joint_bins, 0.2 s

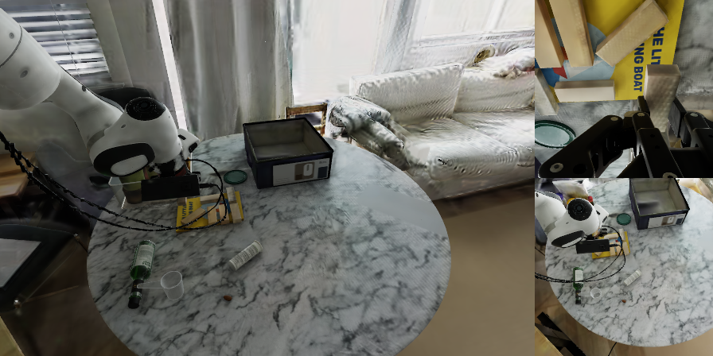R joints -32 24 34 -128 19 165 -67, 612 47 84, 27 28 -92, -72 70 0, 24. Camera 230 -571 602, 65 51 -57, 60 -80 -2

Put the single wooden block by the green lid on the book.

132 136 126 130 125 133 127 0
